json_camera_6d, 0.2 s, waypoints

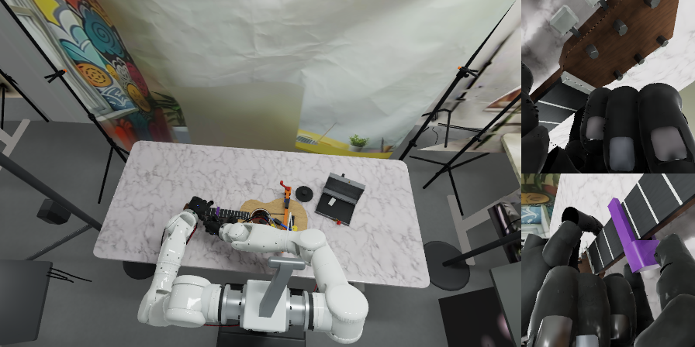R -218 230 1416, 7 0 100, 99 11 -7, 28, tips 17 -134 209, 30 -157 194, 12 -122 113, 25 -126 115, 25 -115 98. L -291 191 1448, 10 51 85, 13 -86 50, 56, tips -30 132 197, -19 197 201, -9 130 109, -4 126 98, 9 126 85. Camera 1416, 0 -50 -87
{"right": {"position": [-0.218, 0.230, 1.416], "rotation": [0.111, -0.994, -0.003, 0.992, 0.111, -0.065], "gripper": 0.028, "thumb": [0.017, -0.134, 0.209], "index": [0.030, -0.157, 0.194], "middle": [0.012, -0.122, 0.113], "ring": [0.025, -0.126, 0.115], "little": [0.025, -0.115, 0.098]}, "left": {"position": [-0.291, 0.191, 1.448], "rotation": [-0.986, -0.064, 0.154, 0.133, -0.858, 0.496], "gripper": 0.056, "thumb": [-0.030, 0.132, 0.197], "index": [-0.019, 0.197, 0.201], "middle": [-0.009, 0.130, 0.109], "ring": [-0.004, 0.126, 0.098], "little": [0.009, 0.126, 0.085]}}

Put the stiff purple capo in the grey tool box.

{"right": {"position": [-0.218, 0.231, 1.417], "rotation": [0.104, -0.995, -0.002, 0.993, 0.104, -0.061], "gripper": 0.000, "thumb": [0.023, -0.140, 0.205], "index": [0.032, -0.149, 0.188], "middle": [0.012, -0.122, 0.113], "ring": [0.025, -0.126, 0.115], "little": [0.025, -0.115, 0.098]}, "left": {"position": [-0.291, 0.191, 1.448], "rotation": [-0.986, -0.064, 0.154, 0.134, -0.858, 0.496], "gripper": 0.018, "thumb": [-0.020, 0.141, 0.194], "index": [-0.009, 0.184, 0.198], "middle": [-0.009, 0.130, 0.109], "ring": [-0.004, 0.126, 0.098], "little": [0.009, 0.126, 0.085]}}
